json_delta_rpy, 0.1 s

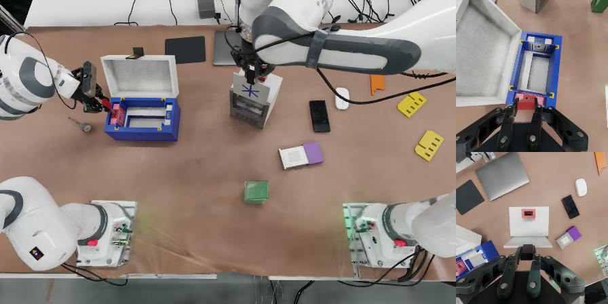R 432 -30 335, 0 0 -100, -44 -90 0, 27. L 440 529 159, 7 -29 -96, -99 -17 -2, 36. Camera -16 32 933, 31 2 -95, 0 -100 -2

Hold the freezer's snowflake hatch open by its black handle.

{"right": {"grip": 0.00}, "left": {"rotation": {"roll": 0.0, "pitch": -0.1, "yaw": 4.1}, "grip": 0.00}}
